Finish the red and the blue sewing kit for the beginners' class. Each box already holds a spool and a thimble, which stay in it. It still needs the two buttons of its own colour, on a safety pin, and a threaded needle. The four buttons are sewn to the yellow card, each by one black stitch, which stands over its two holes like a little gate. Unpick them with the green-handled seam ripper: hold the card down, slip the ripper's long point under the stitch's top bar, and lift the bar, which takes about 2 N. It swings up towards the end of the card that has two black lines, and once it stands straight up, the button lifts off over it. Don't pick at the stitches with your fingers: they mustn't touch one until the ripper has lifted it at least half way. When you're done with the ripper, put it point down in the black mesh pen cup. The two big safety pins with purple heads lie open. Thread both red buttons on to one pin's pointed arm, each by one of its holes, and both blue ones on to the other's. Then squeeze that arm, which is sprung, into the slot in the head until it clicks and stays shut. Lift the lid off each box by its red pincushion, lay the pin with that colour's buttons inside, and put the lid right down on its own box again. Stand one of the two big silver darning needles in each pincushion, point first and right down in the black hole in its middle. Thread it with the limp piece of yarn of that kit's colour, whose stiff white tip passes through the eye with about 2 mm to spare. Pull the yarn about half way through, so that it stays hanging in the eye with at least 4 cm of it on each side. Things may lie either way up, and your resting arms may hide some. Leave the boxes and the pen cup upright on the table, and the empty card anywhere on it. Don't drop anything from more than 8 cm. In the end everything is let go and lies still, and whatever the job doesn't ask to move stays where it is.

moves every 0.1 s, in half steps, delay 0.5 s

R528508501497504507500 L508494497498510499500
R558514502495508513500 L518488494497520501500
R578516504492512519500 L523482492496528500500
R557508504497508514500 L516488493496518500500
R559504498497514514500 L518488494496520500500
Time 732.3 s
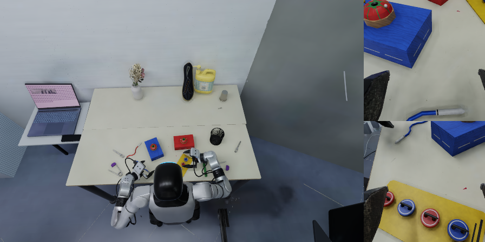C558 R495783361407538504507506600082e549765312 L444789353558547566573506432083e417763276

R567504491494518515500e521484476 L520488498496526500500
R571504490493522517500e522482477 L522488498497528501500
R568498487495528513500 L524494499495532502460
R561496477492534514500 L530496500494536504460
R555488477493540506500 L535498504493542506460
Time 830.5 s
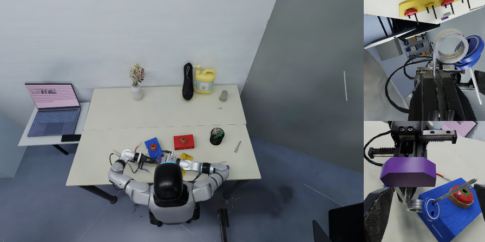C558 R460771360407517532525468591070e546755331 L458779355594530482528470591002e411744328

hold
hold
R500500494500500500486
R501502492500500500486
R500502489500502500481
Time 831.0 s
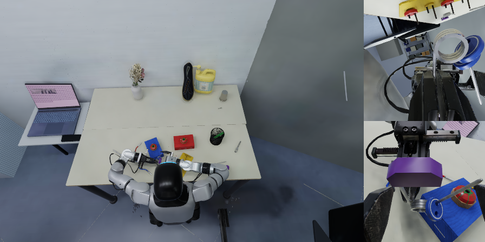C558 R459771359407517531525468592070e546755331 L458779355594530482528470591002e411744328

R497506490500502500488
R496506488500500500484
R496506488500500500489
R496504488500500500485
R496504490500500500490
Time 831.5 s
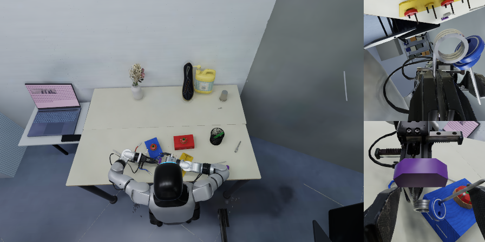C558 R459771358406517531525469592055e546755331 L458779355594530482528470591002e411744328

R497504492498500499479
R498502495498500499483
R499502497500500500488
R498502499500500500488
R498502499500500500488
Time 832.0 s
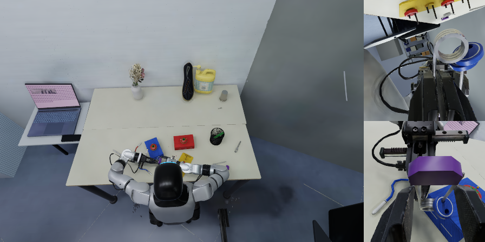C558 R459772356407517532525468591032e546756330 L458779355593530482528470591003e411744328

hold
R498500499500500500518
R498500499500498500518
R500500500500500500513
hold
hold
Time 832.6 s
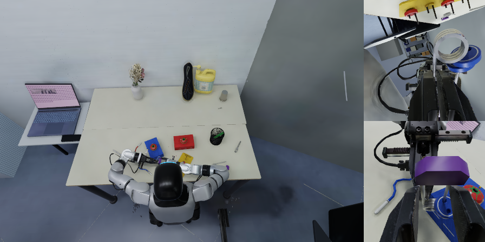C558 R459772355407517532525468591023e546756330 L458779355593530482528470591003e411744328

hold
hold
R517498496
R528496490
R532492485
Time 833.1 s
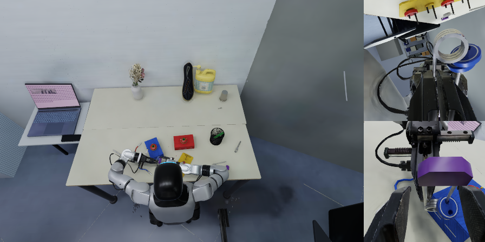C558 R458773355407517531525469592040e546756330 L458779355593530482528470591003e411744328

R522488483
R519490486
R513490488
R513490490
R513490490
R515492491
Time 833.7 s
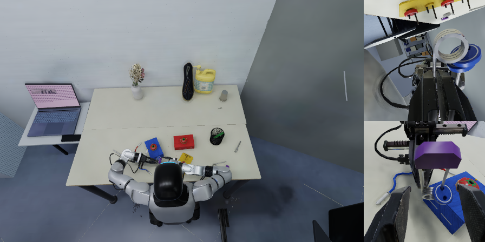C558 R463773354407518533526468591040e549754328 L458779355593530482528470591003e411744328

R512494492
R505494493
R500494494
R500496496
R499496497
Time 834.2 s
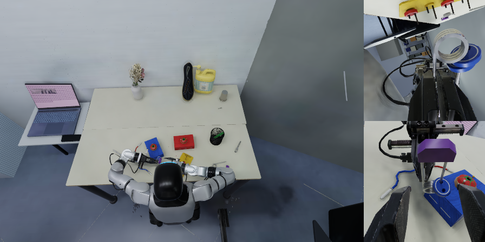C558 R467772353407518532526468591040e553752325 L458779355593530482528470591003e411744328

hold
hold
hold
hold
hold
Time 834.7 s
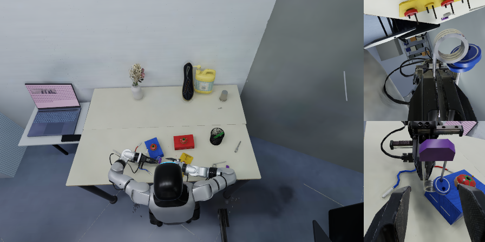C558 R468771352407517532526468591040e554751324 L458779355593530482528470591003e410743328

hold
L490494509491488505498
L479490520481476510498
L470490525473468513498
L471492523471466514499
L473492524471464512499
L475494520471464512498e490452487
L476498516469464511499e493452486
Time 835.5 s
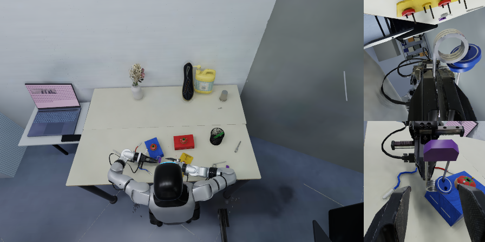C558 R468771352407517532525468591040e554751324 L457778356594531485524471593003e410742327

L473498513469462511499
L472506506467462512499
L475502507469462511498
L480504507469464511499
L478504506469462511498
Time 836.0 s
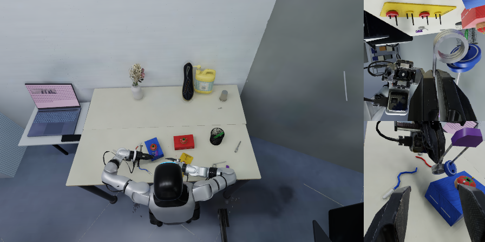C558 R468771352407517532525468591040e554751324 L451775362592539503502490599003e406733323

R489506526492502493524 L481504503474468511499
R478512554485504485524 L485508500477472510499
R469518576480508479513 L487508501479474509499
R485520559483508482500 L491506501485482505498
R485524559482510482500 L491506501485482505499
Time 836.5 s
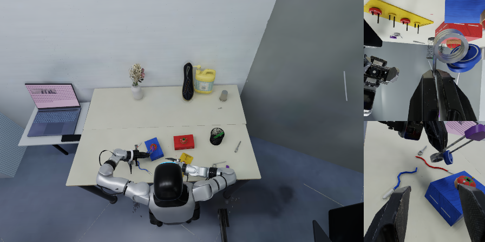C558 R468771352407517532525468591040e554751324 L446773365586548518476507597003e404725318

R477520566480510481500 L488504504484478507499
R472518573480512479500 L488502504484476508499
R473522576478514476500 L486504503481474510499
R470524578475516472500 L487504505479470509499
R478516564480514479500 L490502504484476508499
